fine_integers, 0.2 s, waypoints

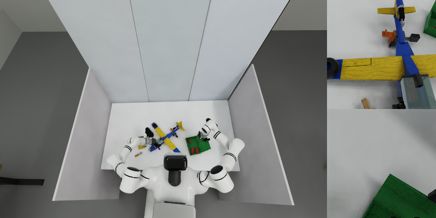R 350 -254 117, 6 -4 -100, -74 -68 -2, 30. L 334 113 53, 18 -51 -84, -79 -58 19, 44. Camera -90 41 1522, 46 2 -89, 0 -100 -2
35011,-25363,11690,28645,-12566,1160,2957,33431,11325,5266,24216,-11408,5531,4428

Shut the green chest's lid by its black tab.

34849,-27957,12905,27376,-15921,-329,3088,33431,11323,5267,24199,-11389,5545,0
